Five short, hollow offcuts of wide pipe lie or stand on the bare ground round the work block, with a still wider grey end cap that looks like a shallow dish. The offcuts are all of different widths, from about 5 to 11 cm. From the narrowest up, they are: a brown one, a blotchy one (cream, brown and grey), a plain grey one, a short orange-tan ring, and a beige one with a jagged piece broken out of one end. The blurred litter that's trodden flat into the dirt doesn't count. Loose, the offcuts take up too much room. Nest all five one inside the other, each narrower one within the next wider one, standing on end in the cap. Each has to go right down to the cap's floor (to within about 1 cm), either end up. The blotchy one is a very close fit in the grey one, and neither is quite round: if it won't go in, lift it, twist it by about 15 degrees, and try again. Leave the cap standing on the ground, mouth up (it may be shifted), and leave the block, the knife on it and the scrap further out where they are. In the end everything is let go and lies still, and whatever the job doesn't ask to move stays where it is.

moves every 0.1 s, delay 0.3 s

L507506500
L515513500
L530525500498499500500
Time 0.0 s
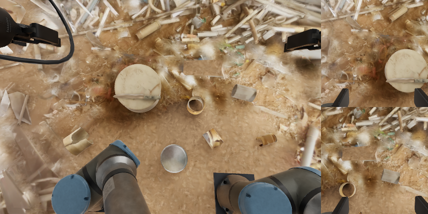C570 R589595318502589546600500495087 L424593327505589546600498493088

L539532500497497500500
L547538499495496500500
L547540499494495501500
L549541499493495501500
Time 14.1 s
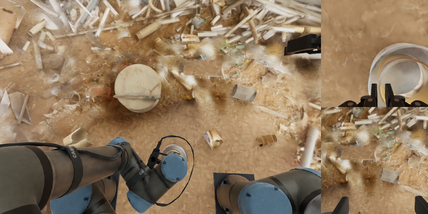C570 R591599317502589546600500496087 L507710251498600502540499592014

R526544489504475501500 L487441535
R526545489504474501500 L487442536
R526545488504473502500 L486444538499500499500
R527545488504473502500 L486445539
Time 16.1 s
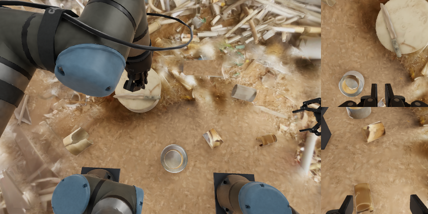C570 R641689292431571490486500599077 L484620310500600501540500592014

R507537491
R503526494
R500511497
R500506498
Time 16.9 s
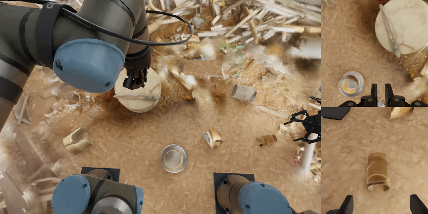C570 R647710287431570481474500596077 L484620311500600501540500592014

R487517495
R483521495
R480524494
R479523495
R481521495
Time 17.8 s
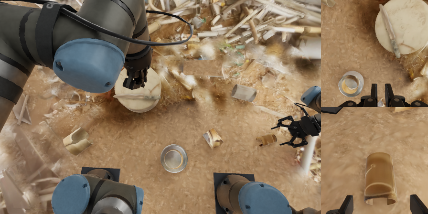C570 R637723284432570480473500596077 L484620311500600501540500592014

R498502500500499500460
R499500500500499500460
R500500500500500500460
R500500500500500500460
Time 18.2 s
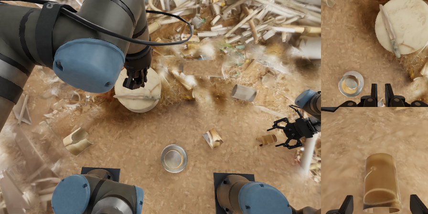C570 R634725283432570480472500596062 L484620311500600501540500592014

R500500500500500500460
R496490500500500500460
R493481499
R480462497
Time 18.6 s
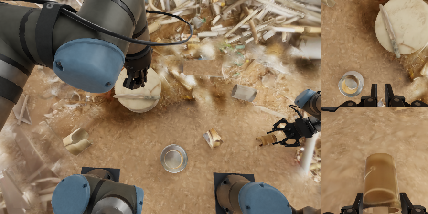C570 R634725283432570480472500596052 L484620311500600501540500592014

R470452495
R459447493501505497490
R455450492502509493490
R452456492503515488490
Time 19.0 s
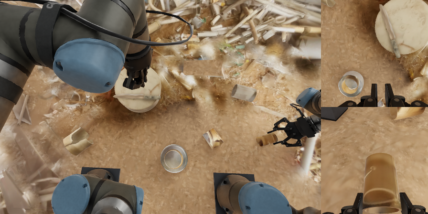C570 R630717282432570480472500596052 L484620311500600501540500592014

R452460493503517485490
R453467492502521483490
R454470492501522482490
R456476492499523482490
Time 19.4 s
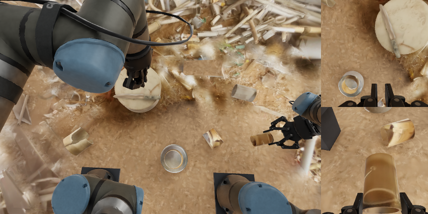C570 R611698279439579492487500599052 L484620311500600501540500592014

R458479493498522482490
R463484494497520483490
R466486494497519484490
R470490494496517486490
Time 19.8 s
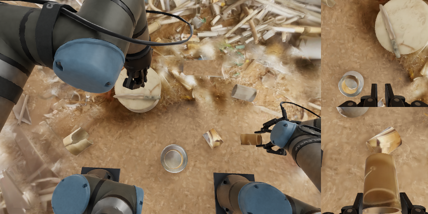C570 R595688276459591505516501599052 L484620311500600501540500592014

R472491494495516488490
R475493495495515489490
R475494495495515489490
R473495495494516489490
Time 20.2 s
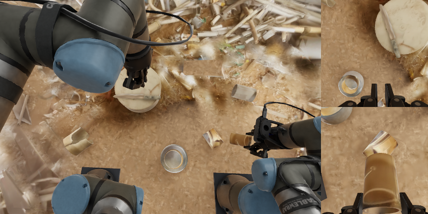C570 R583684274478597508538501593052 L484620311500600501540500592014

R472495494493517488490
R466494493490520487490
R461494492488523485490
R455496490484526485490
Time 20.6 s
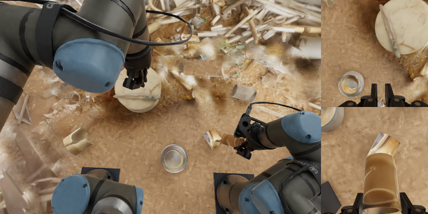C570 R573682272493600502556502583052 L484620311500600501540500592014

R451498488482528484490
R448501487480529486490
R447503487479530487490
R446507487477530491490
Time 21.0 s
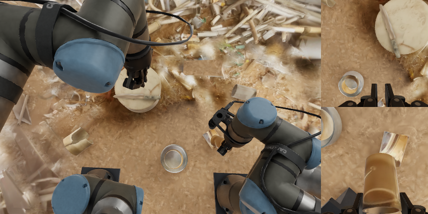C570 R558680269510598483579503561052 L484620311500600501540500592014

R444510487476530492490
R442515487477528495490
R440518488479526496490
R445522489484519498490
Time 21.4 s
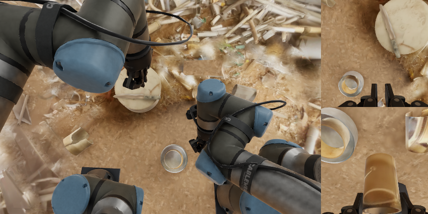C570 R541682265512589456595503531052 L484620311500600501540500592014

R449524490489513499490
R465520493495505500490
R477516496
R491507499
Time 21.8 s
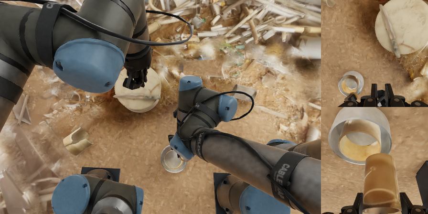C570 R518690260498574433600503500052 L484620311500600501540500592014

R495503499
hold
hold
hold
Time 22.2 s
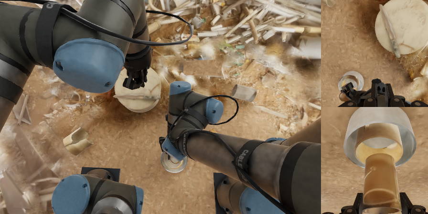C570 R512694259497573432600503498052 L484620311500600501540500592014

hold
R499502498
R499504496
R499512496
R500518498
R500523499
R501523500
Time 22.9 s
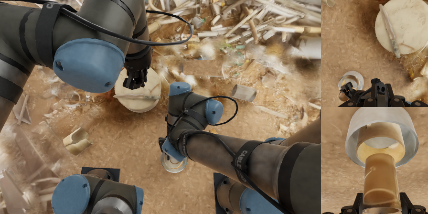C570 R511695258496573432600503498052 L484620311500600501540500592014

R501524500
R501523500
R501521500
R500518500
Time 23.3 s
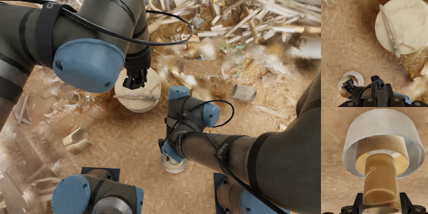C570 R511703258496573432600503498052 L484620311500600501540500592014

R501513500
R501509500
R501504500501500499514
R501502500501500499509
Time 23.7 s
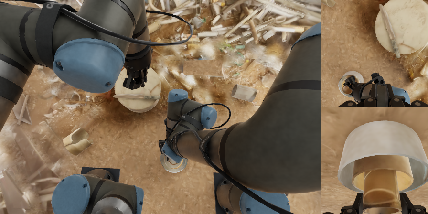C570 R511710258496573432600503498052 L484620311500600501540500592014

R501501499500500500509
R501500499500500500506
hold
hold
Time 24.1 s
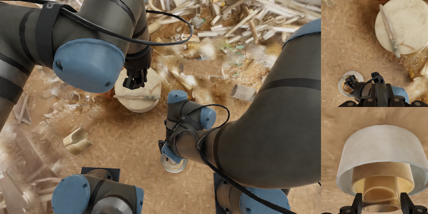C570 R511711259497573432600502498063 L484620311500600501540500592014

hold
hold
R500491500
R501481500
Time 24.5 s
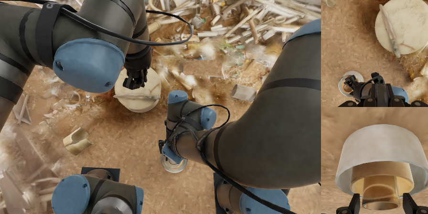C570 R511711258497573432600502498061 L484620311500600501540500592014

R507463505
R513453511501500500500
R523449523505500500500
R530453530509500500500
R536458536513501500500
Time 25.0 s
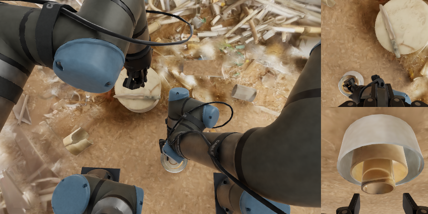C570 R513703259497573432600502498061 L484620311500600501540500592014

R538461537515501500500
R539463539516500500500 L506508499499498500500
R540464539517500499500 L512516499500496501500
R540465540517500499500 L522529498501485504500
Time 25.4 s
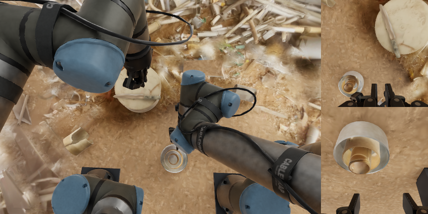C570 R524686270497581441600502498061 L484620311500600501540500592014

R541465541517501499500 L527535498502475508500
R541466542517500500500 L531540498501465511500
R542467541518500499500 L530539498501463512500
R542467541518500499500 L529539498499461512500
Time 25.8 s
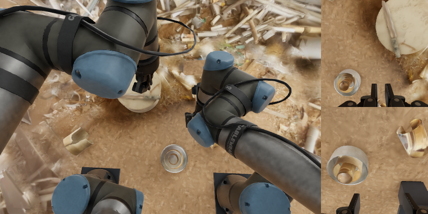C570 R541671286498592462600501498061 L491628310495600501524500597014

R543467542517501499500 L529537498499461512500
R543467542515501500500 L529536498496461512500
R542468542515500500500 L529536497495461512500
R538471538511500499500 L529536498493461511500
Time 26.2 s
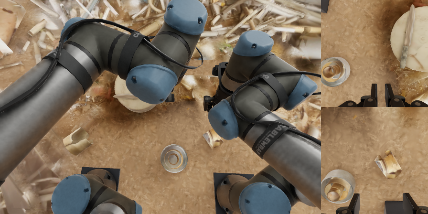C570 R556659301499599483600501498061 L502643309481598494476501597014

R534474533509500499500 L529536497493460510500
R524481523504500500500 L530536497491461509500
R516487516 L530536496490460508500
R507494507 L531537497489461506540
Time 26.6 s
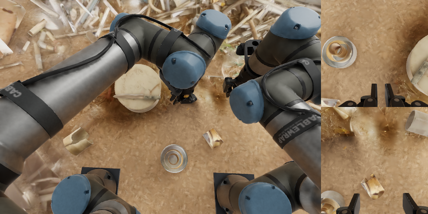C570 R569650313500600498600500498061 L511654308474594478437500578014

R503497503 L531538497489460505540
L532539497488461503540
L532540497488461502540
L533542497488462500540
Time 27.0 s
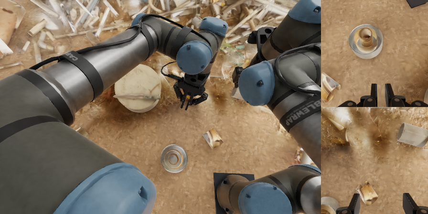C570 R575645318500600500600500498061 L524670306484586452405500531027

L534544496488462499536
L535548495489465498524
L536550494490467497512
L533550492493478497500
